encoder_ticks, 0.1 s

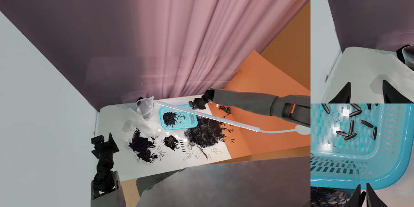R joints -19 -68 57 81 -8 -8 44, 446 -467 94, 11 26 -96, 97 -22 5, 7. L joints -34 4 -3 -131 2 29 0, 421 192 331, 92 -8 -38, -8 -100 0, 39. Torso joints -126. Base. Head -26 58. Camera 179 27 915, 47 -22 -85, -42 -91 1
1829,1278,2698,2967,1956,1954,2547,7,1663,2098,2014,558,2071,2378,2044,39,-126,0,0,2048,1752,2704

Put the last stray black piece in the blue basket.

1817,1296,2691,2976,2061,2003,2589,3,1663,2098,2014,558,2071,2378,2044,40,-126,0,0,2048,1752,2705
